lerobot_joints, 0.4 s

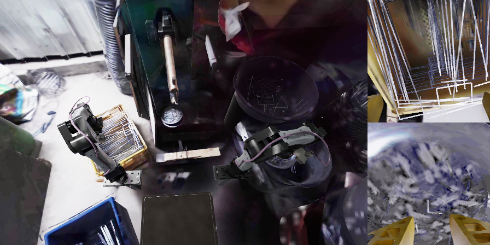R joints -76 86 67 -70 -1 55, 67 -555 484, 2 0 -100, -75 66 -1, 34. L joints 28 104 67 -53 0 -78, 275 458 397, -2 -2 -100, 96 29 -2, 93. Camera -197 -32 1355, 47 -2 -88, -6 -100 -1
{"right_j1.pos": -75.7, "right_j2.pos": 86.1, "right_j3.pos": 66.7, "right_j4.pos": -70.4, "right_j5.pos": -1.1, "right_j6.pos": 55.4, "right_grip.pos": 36, "left_j1.pos": 28.4, "left_j2.pos": 104.5, "left_j3.pos": 66.7, "left_j4.pos": -53.2, "left_j5.pos": 0.3, "left_j6.pos": -78.3, "left_grip.pos": 99}

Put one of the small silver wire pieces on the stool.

{"right_j1.pos": -74.7, "right_j2.pos": 87.6, "right_j3.pos": 63.7, "right_j4.pos": -66.8, "right_j5.pos": -0.1, "right_j6.pos": 56.6, "right_grip.pos": 37, "left_j1.pos": 28.4, "left_j2.pos": 104.5, "left_j3.pos": 66.7, "left_j4.pos": -53.2, "left_j5.pos": 0.3, "left_j6.pos": -78.3, "left_grip.pos": 100}
